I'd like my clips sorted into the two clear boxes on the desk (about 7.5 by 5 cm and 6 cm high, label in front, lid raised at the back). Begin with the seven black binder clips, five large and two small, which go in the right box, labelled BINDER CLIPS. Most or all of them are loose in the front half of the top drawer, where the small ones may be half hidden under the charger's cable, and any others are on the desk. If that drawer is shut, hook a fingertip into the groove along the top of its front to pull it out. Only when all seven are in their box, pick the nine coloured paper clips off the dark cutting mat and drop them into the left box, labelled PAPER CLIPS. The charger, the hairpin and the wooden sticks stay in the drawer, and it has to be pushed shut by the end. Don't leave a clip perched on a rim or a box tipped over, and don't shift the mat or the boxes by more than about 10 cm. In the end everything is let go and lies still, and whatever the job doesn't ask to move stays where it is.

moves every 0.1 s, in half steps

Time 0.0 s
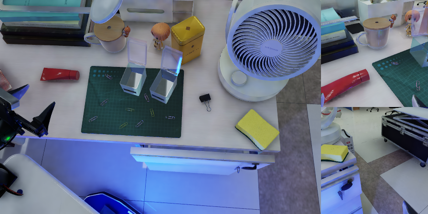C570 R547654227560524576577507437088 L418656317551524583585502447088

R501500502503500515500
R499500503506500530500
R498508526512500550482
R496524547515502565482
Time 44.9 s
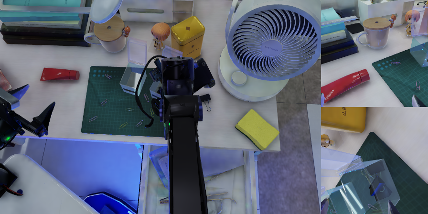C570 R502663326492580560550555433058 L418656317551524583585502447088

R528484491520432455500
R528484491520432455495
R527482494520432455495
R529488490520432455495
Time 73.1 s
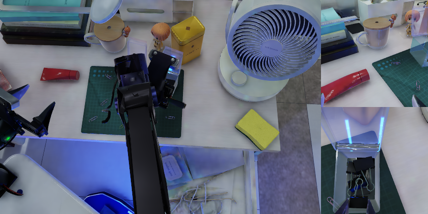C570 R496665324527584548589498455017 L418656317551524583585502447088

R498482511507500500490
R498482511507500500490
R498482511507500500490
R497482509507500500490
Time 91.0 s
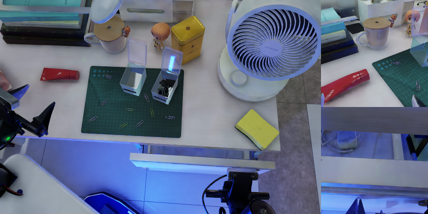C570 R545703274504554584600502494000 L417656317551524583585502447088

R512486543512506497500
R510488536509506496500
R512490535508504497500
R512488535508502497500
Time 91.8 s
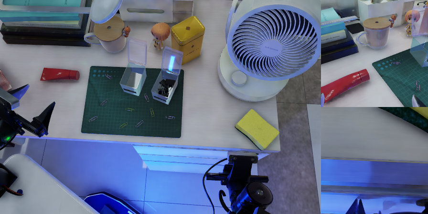C570 R547703285505552585600502493000 L417656317551524583585502447088

R508490512505504497500
R507488510505502497500
R508486512507502495500
R507486510507502495500
R507486510507502495500
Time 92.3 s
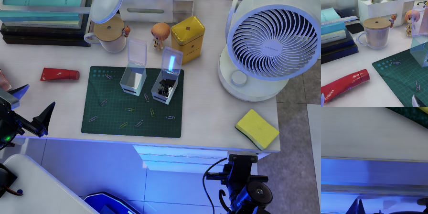C570 R547703285505552585600503493000 L417656317551524583585502447088

R507486510505502497500
R507486510505502497500
R506488508505502497500
R506488508505502497500
R507486510505502497500
R507486510505502497500
R506488508505502497500
R506488508505502497500
R506482491505502497514 L503498501495506518460
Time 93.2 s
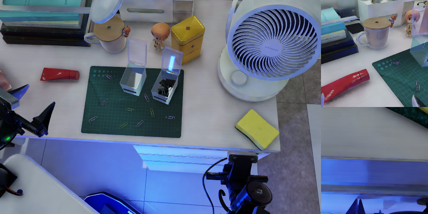C570 R547703285505552585600502492002 L417656317551525582585503447081

R502480472505502497505 L504496499492510534460
R499470450503500498514 L537500497487520552460
R498464436500500500512 L563512493483528567465
R496450435500498500533 L588520493484534572478
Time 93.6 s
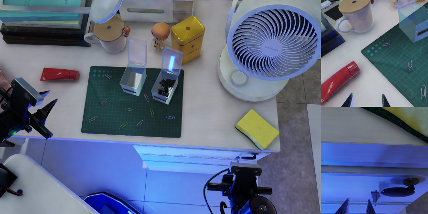C570 R547696276507549587600501491023 L427657316549552570570524433024

R493448432500498500526 L599524495483534570492
R492464445498498501523 L609530493480538567500
R492480460497498502512 L611530492478542564500
R491496477495498503506 L611534489476548560500
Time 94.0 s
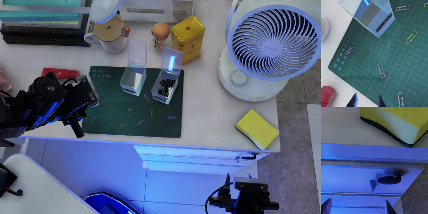C570 R546688268508548587600500491052 L450662316536579549536536414020

R494504487 L611536485472552558500
R493508490 L594544484467554554500
R494508492 L576548484466556550500
R494508492 L534552486476540536500
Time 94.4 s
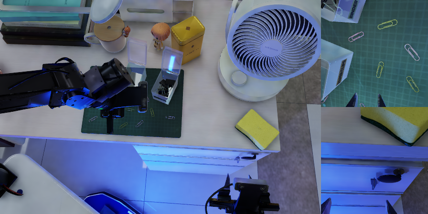C570 R546688267507549587600501491053 L469670315520595523496524403020

R495506493 L504552488485524520500
R497506495 L492530491492510510500
R498504497 L495510496495504503500
L498500497
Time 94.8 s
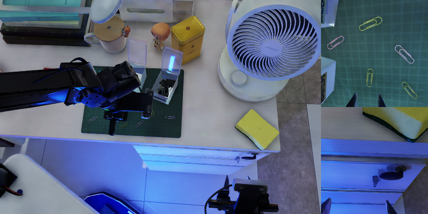C570 R546689267506550586600501492053 L469675314515597518488520403020

L498500497
L497500495
L497500495
L498500497
L496500498
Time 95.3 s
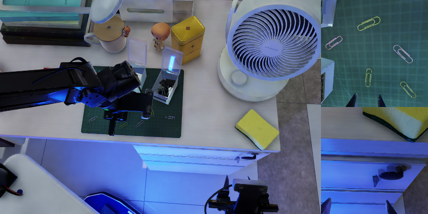C570 R546689267506550586600501492053 L469675314515597517488519403020

hold
hold
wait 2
L508516504500512500500
L514532510500526500500
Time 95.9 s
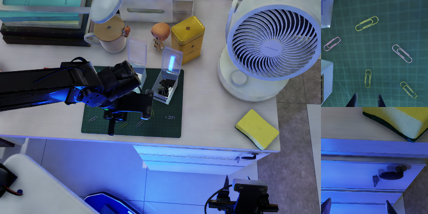C570 R546689267506550586600501492053 L469677314516598515483518403020

L513538508500520500500
L508530504502510499500
L503526501
L503526501
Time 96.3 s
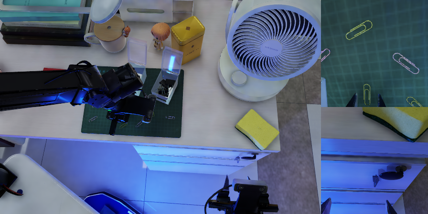C570 R546689267506550586600501492053 L470682315517597515477518405020

L503518501
L503510501
L503510501
L502510499
L502510499
L500510500
L500510500
L502510499
L500510500
L502510499
L502510499
L500510500
L502510499
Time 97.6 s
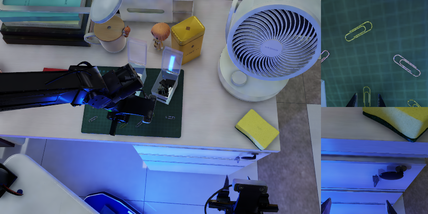C570 R545689267506550586600502492053 L470683315517597515477519405020

L502508499500500500480
L502508499500500500480
L498504501501498502494
L497504499499500503494
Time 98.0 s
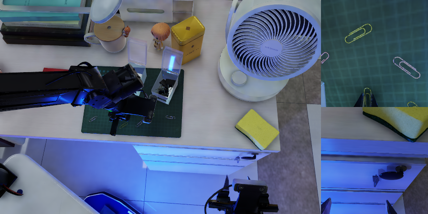C570 R545689267506550586600502492053 L471683315518597515477519405006

L497506499499500503494
L497506499
L497506499
L497504499
L497504499
L497504499
L497504499
L497504499
L497504499
L497504499
L497504499
L496482498
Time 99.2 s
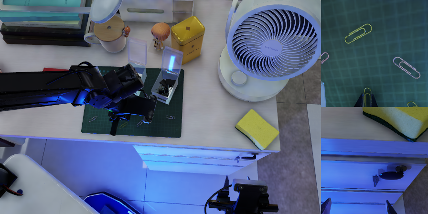C570 R545689267506550586600502492053 L471683315517597515476519405006

L493460497503498501494
L495420506508494502494
L504386519515490497494
L509370538519488496494
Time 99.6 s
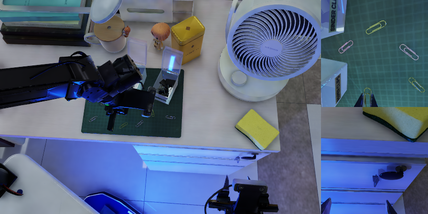C570 R545689267506550586600502492053 L471669317516597520480523405006

L505372550519488499494
L509426576524486500494
L511484597527482501494
L507538578523486501494
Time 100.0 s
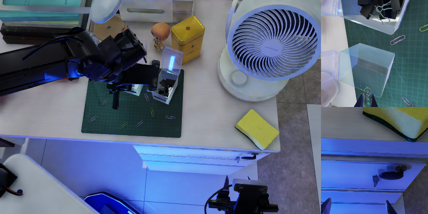C570 R545689267506550586600502492053 L473660331513593535488536408006

L512550553518492498494
L513542530511496495494
L511534519507498495494
L507510514507500495494
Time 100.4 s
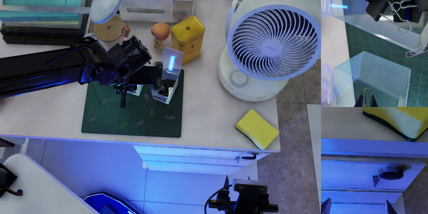C570 R545689267506550586600502492053 L474670335512591539490540409006

L504496509505500497494
L505486507
L502486506
L502488506
L502488506
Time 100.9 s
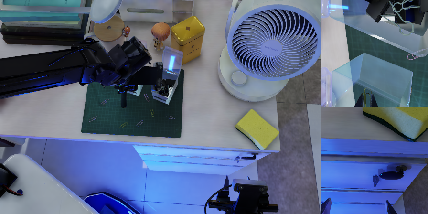C570 R545689267506550586600502492053 L475671336513591539490541409006

L503488505
L502490503
L501492502
L501494502
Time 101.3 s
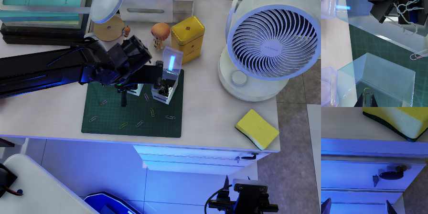C570 R545689267506550586600502492053 L475670337513591540490542410006

hold
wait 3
L500500500500500500514
L500500500500500500512
L498478494499498498512
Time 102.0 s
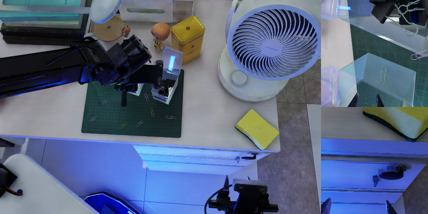C570 R545689267506550586600502492053 L475669337513590541491542410018

L496456491499494498505
L471448464489476495500
L445456441481460494500
L415482418476452493500
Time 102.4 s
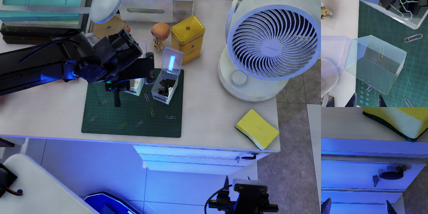C570 R545689267506550586600502492053 L468659330511592538507537408022

L401506405474452494500
L401532405477454494500
L406550409479454495500
L426564427482458495500
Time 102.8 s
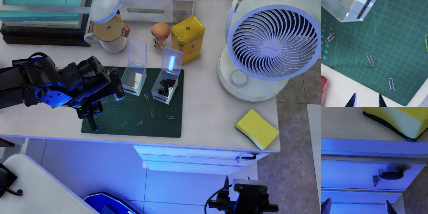C570 R545689267506550586600502492053 L449664314504596528534525410022

L447568447484460494500
L476562473489474495500
L496552491493486497500
L504532499498494497500
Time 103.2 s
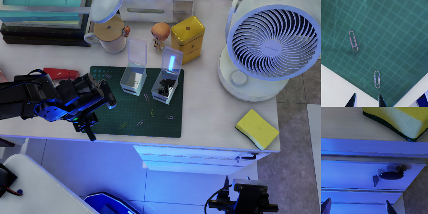C570 R545689267506550586600502492053 L444674309502597525547521414022

L501518497
L498508494
L498508494
L497508492
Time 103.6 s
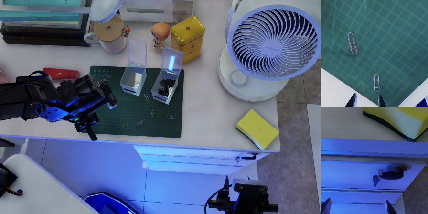C570 R545689267506550586600502492053 L444675309503597525548520415022

L498506494
L498504497
L499504498
hold
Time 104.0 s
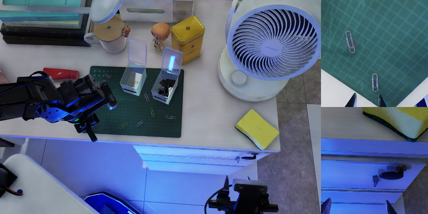C570 R545689267506550586600502492053 L444675309503597524548520415022

hold
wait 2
L499518498498496501500
L501536497498492501500
L502538499500494500500
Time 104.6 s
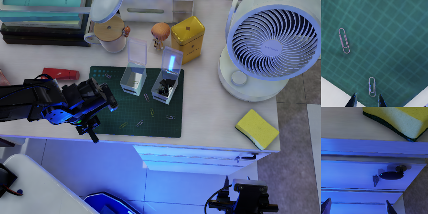C570 R545689267506550586600502492053 L443680308501597522550519416022

L506530501
L504520502
L501516502
L502510503500500500478
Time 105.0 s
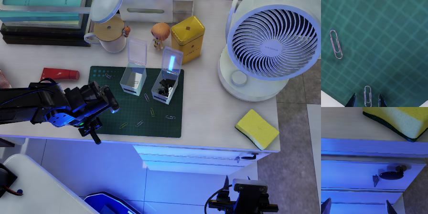C570 R545689267506550586600502492053 L444683308501597523551519416022

L504510502500500500478
L496508505501500502492
L497508502501500502494
L497508502501500502494
L497508502501500502494
L497508502
L497508502
L497508502
L497508502
L497508502
L497508502
L497508502
L497508502
L497508502
L497484499501502502494
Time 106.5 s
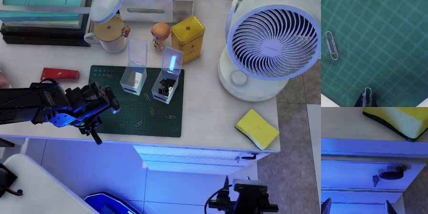C570 R545689267506550586600502492053 L444683308502597523551519416006

L496462498503506501494
L516432516509524503494
L542416537515540504494
L563420564519546506494
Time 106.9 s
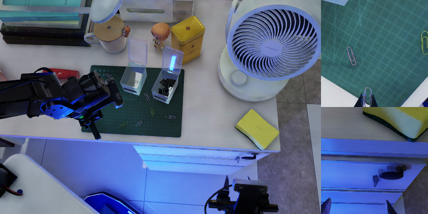C570 R545689267506550586600502492053 L450670312506596528538523410006

L573432578520548511494
L579438587520548511494
L580436588520546511494
L571456580520544511494
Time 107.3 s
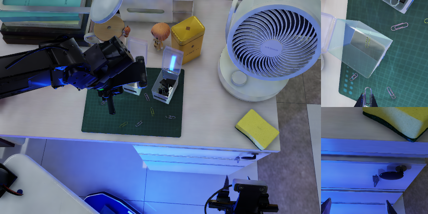C570 R545689267506550586600502492053 L467659328512593536510535407006

L563476571519542514494
L536526546512530511494
L514560527509518506494
L502564518507508503494
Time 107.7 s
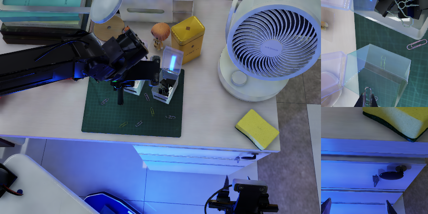C570 R545689267506550586600502492053 L473666335512591539492540409006

L507548517504504499494
L507518514
L504502509
L502494506
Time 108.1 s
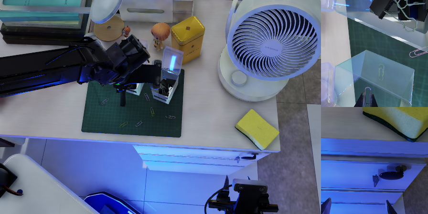C570 R545689267506550586600502492053 L474670337513591540492541409006

L502496506
L502496506
L502496506
L502496503
L501496502
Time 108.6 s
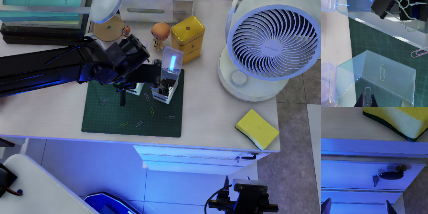C570 R545689267506550586600502492053 L474670337513591540491541409006

L501496502
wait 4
L500498500502500499514
L500498500502500499512
L498474494499496498512
L494450487497490499505
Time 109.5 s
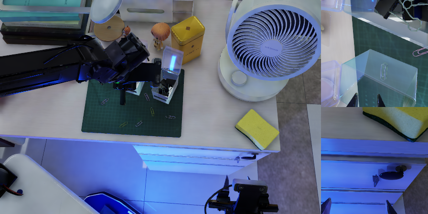C570 R545689267506550586600502492053 L474667337513590541493542409020

L485456447487466495500
L478480408477444491500
L471514372472432490500
L465530357473428492500
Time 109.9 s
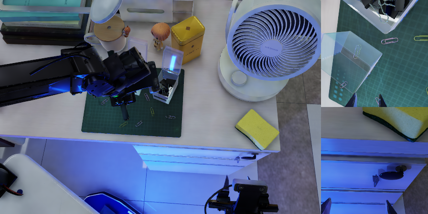C570 R545689267506550586600502492053 L471664320506594534524531408022

L468542369476430493500
L474548387478432493500
L483552439485452496500
L491550480492474498500
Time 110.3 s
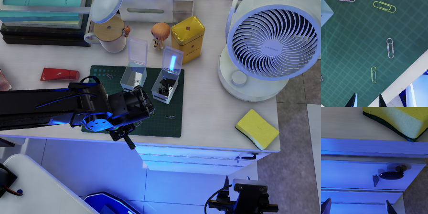C570 R545689267506550586600502492053 L467672303500597525554521418022

L498532501497488499500
L499518498
L498508497
L497506495
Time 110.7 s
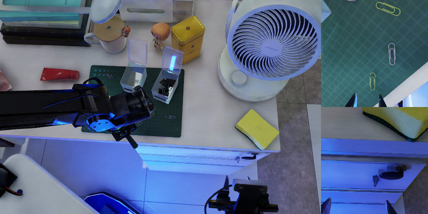C570 R545689267506550586600502492053 L467674303500597525557521420022

L497508495
L495508496
L495506496
L498502497
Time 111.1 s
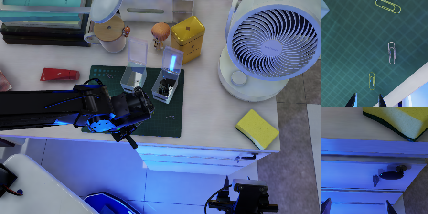C570 R545689267506550586600502492053 L467675303499597524557520420022

hold
hold
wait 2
L498518504
L496538505499500498500
